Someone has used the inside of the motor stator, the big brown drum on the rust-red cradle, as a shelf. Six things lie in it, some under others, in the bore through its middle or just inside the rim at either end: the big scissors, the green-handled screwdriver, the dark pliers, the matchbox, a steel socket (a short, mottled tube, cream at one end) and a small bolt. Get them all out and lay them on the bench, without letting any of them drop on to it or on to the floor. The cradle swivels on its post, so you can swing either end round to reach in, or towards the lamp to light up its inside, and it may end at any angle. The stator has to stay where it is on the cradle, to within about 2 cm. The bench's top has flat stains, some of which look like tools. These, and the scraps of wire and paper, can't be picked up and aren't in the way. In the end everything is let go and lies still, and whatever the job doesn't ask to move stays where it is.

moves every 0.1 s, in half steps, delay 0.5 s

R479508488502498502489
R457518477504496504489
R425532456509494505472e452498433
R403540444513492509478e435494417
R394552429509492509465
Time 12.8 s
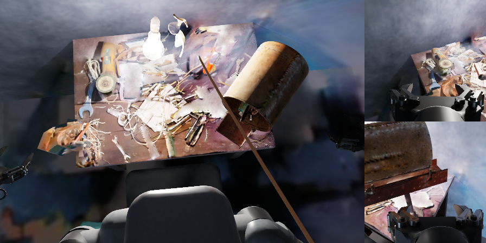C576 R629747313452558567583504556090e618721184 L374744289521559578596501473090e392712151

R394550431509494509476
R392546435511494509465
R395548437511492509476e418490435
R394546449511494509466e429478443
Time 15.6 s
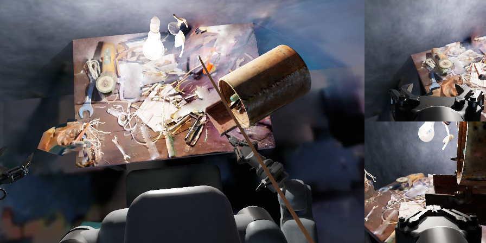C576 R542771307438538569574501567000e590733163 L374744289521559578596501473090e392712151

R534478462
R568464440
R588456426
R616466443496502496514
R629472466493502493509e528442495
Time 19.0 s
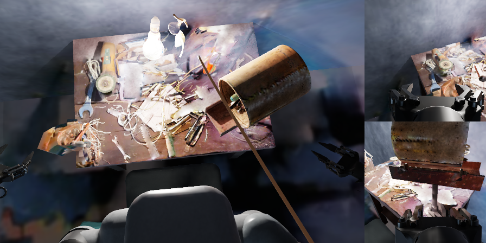C576 R616754293439554558569499573039e614701172 L376742293522558578596502471090e388711154

R498496502 L631454596518532498500e428476598
R500496500 L649454590516532496500e430470614
R498496500 L662454583515532494500e437464626
R498496502 L675458569513532493500e446458635
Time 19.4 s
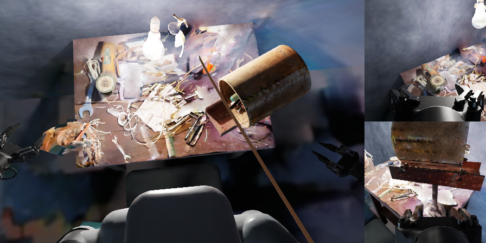C576 R616754293439554558569499573039e614701172 L391735310534550579590507457090e377708166

R500496502 L683462556511530491500e457454642
R500496500 L689468540509530489500e472450648
R498496500 L689480521503528490500e487446652
R498496500 L686488508499526492500e501440653
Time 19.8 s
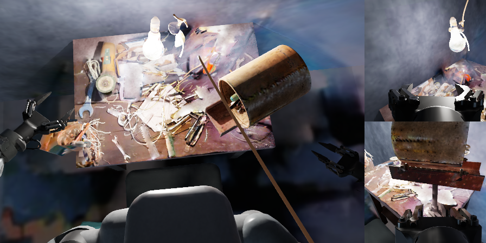C576 R616754293439554558569499573039e614701172 L420725330553539576579511440090e363702188

R498496500 L680498494497524494500e517436651
R498496502 L671510483493520495500e532438645
R498496502 L660524470492518497500e547438638
L645534462490516499500e558438628
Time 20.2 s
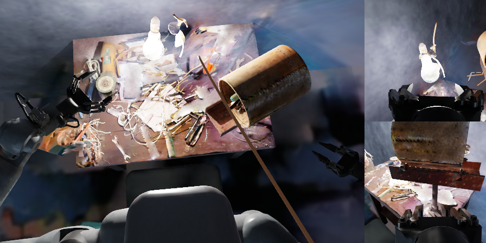C576 R616754293439554558569499573039e614701172 L457718340570529566566509426090e357692218

L628544458488512503500e567442617
L614550455489508505500e576446606
L597554453489508507500e579450594
L580558455489506509500e579454580
